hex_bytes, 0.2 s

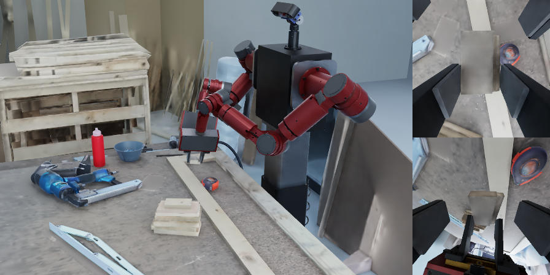R -52 705 1800, -18 88 -44, 96 25 11, 78. L -46 726 1743, -15 90 40, 98 10 15, 43. Camera 893, 0 34 94, 100 0 0

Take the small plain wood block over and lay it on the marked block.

7FD7FE7FB8008008000047D47E07EE8247FA7AD891
